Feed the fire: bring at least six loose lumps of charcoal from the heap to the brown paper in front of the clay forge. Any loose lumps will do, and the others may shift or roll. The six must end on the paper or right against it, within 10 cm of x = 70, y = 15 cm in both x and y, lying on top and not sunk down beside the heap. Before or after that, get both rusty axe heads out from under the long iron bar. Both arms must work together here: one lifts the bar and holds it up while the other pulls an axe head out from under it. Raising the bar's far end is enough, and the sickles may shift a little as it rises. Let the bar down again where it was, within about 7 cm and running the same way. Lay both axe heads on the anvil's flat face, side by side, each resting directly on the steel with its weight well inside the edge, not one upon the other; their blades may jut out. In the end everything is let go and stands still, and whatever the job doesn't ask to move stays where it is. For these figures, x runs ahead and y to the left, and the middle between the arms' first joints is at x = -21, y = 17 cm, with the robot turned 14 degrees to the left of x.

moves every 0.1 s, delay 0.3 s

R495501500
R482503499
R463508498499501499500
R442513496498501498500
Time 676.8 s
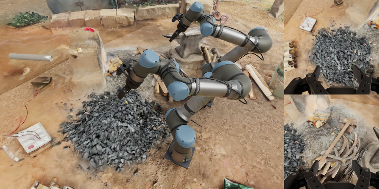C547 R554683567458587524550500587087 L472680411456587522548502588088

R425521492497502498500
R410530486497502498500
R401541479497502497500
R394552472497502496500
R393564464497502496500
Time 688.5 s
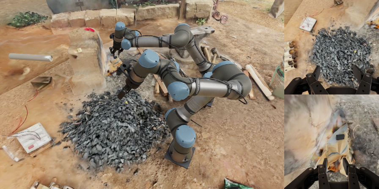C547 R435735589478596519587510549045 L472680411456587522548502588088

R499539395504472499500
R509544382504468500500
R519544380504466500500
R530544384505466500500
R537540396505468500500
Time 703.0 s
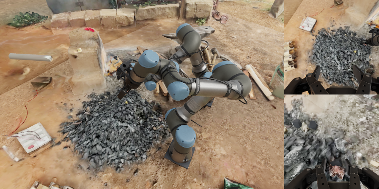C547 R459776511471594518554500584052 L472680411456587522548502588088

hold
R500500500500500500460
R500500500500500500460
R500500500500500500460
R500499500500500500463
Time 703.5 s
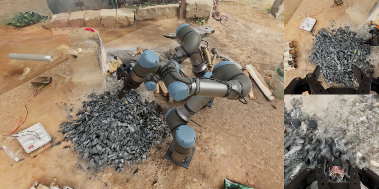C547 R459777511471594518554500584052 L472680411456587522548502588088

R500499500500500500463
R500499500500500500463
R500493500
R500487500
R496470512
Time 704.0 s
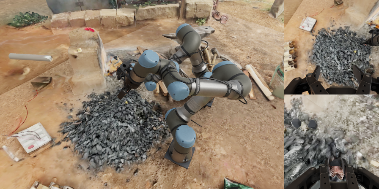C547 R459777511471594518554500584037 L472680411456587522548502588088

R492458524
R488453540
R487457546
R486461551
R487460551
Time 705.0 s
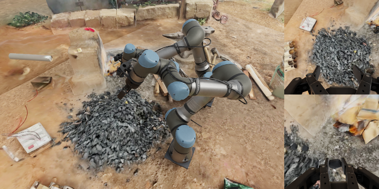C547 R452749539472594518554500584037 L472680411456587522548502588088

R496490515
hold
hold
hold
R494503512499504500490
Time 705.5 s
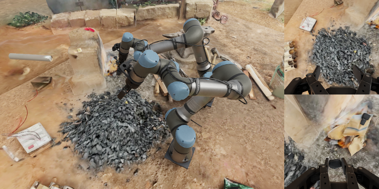C547 R448738554472594518554500584037 L472680411456587522548502588088

R483514542497514501490
R473528582493527501490
R472541610491535502490
R480544611491534502490
R491535582494524502490
R498518540497512500490
R500505511500503500490
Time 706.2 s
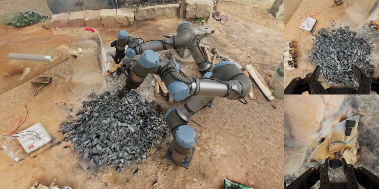C547 R438748582476595519578507562037 L472680411456587522548502588088

hold
hold
hold
hold
hold
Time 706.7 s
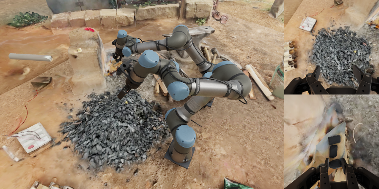C547 R437755598478596519586510549037 L472680411456587522548502588088

R500499499500500500514
R500499500500500500510
R500499500500500500510
R500498500500500500506
R504485494
R507472488
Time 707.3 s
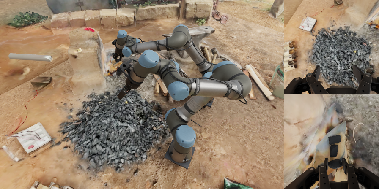C547 R437755597478596519586510549044 L472680411456587522548502588088

R509462472500498500500
R509465460500496500500
R509467450500495500500
R509468450500495500500
R508467450500495500500
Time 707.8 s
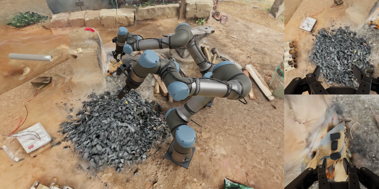C547 R439746591478596519586510551047 L472680411456587522548502588088

R508468451500495500500
R505479468
R503491486
hold
hold
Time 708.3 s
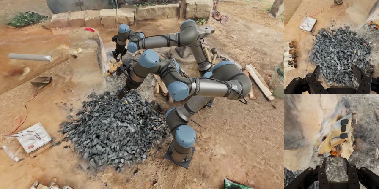C547 R443731569476596517581510557047 L472680411456587522548502588088

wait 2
R486513483501495500500
R455545436503481499500
R423586374506464499500
R441569397505471499500
R449579380506468500500
R462579377506468500500
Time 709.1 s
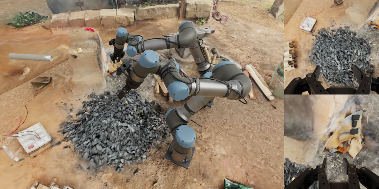C547 R435739555474595516573508568047 L472680411456587522548502588088

R468570390506472500500
R486542435504484500500
R495514478501495500500
R497512482500496500500
hold
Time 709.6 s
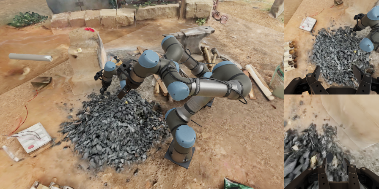C547 R415772504468594511534501594047 L472680411456587522548502588088

hold
hold
hold
R499503501
R498506501
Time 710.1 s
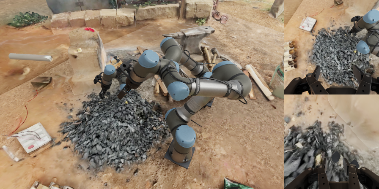C547 R414775499468594510530500595047 L472680411456587522548502588088

R497509501
R497509501
R498508501
R498507501
R498507501
R498507501
R498506501
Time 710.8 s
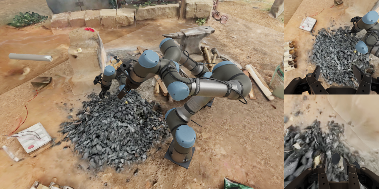C547 R414778499467594510530500595047 L472680411456587522548502588088

R499505501
R499505501
R499504500
R499505500
R499504500
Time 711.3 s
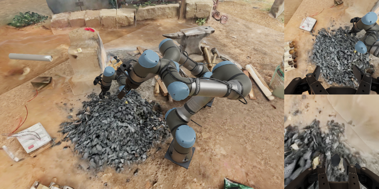C547 R413780500467594510530500595047 L472680411456587522548502588088

R499504500
R499504501
R499505501
R499504501
R499504500
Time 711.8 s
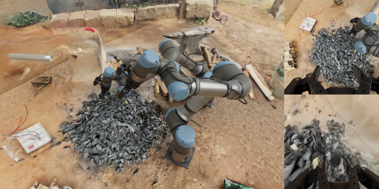C547 R413781500467594510530500595047 L472680411456587522548502588088

R499504500
R498505500
R499504500
R499503500
hold
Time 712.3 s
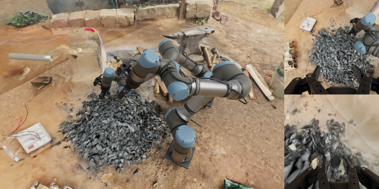C547 R412782500467594510530500595047 L472680411456587522548502588088

hold
hold
hold
hold
hold
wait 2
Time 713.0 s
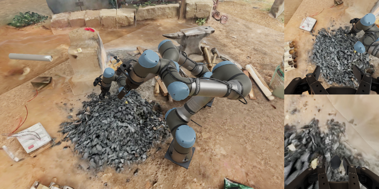C547 R412783500467594510530500595047 L472680411456587522548502588088

R500499500500500500460
R500499500500500500460
R500499500500500500460
R500499500500500500470
R500499500500500500471
R500499500500500500471
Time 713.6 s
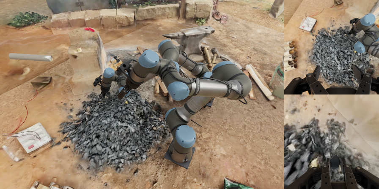C547 R412783500468594510530500595030 L472680411456587522548502588088

R499494500500500500471
R499490500
R508471504
R517455508
R531448514
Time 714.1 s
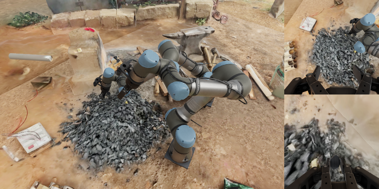C547 R412782500468594510530500595029 L472680411456587522548502588088

R537453516
R541456518
R540454518
R541456518
R542455518
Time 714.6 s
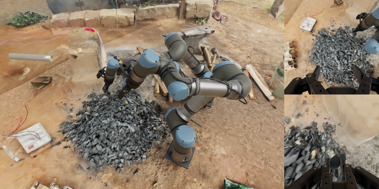C547 R423764505468594510530500595029 L472680411456587522548502588088

R541456518
R541455518
R541456518
R542456518
R527472512
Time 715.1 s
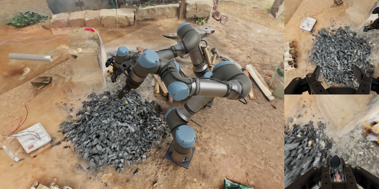C547 R440744513468594510530500595029 L472680411456587522548502588088

R512488505
hold
hold
hold
hold
